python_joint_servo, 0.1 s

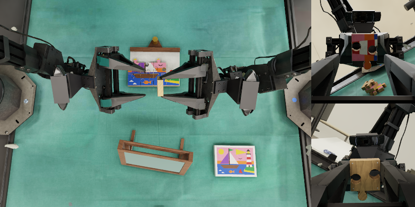R joints -8 19 50 -19 -89 -25, -6 -13 196, -21 92 32, 86 2 51, 35. L joints 13 19 57 23 -95 26, 7 47 181, -19 -93 31, -86 1 -51, 51. Camera -133 8 664, 19 1 -98, 1 -100 0
right.servo_j([-0.144, 0.332, 0.869, -0.334, -1.552, -0.433])
right.gripper.move(0.035)
left.servo_j([0.226, 0.329, 0.995, 0.396, -1.663, 0.458])
left.gripper.move(0.051)

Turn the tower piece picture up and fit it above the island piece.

right.servo_j([-0.154, 0.338, 0.869, -0.340, -1.569, -0.427])
right.gripper.move(0.024)
left.servo_j([0.230, 0.341, 0.985, 0.405, -1.685, 0.457])
